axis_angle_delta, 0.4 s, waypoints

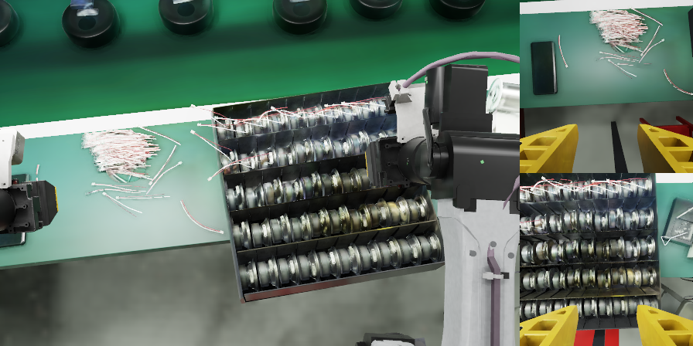R 278 -264 303, 43 2 -90, 2 -100 -1, 43. L 279 268 301, 44 -3 -90, -4 -100 1, 43. Camera 25 -47 919, 38 -3 -92, -11 -99 -2

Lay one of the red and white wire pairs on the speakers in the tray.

right position: 0.4 14.5 -5.3; rotation: -0.23 0.49 0.84 17.1; gripper: 2.7
left position: 3.2 4.1 -7.9; rotation: 0.01 -0.08 1.00 7.3; gripper: 2.0
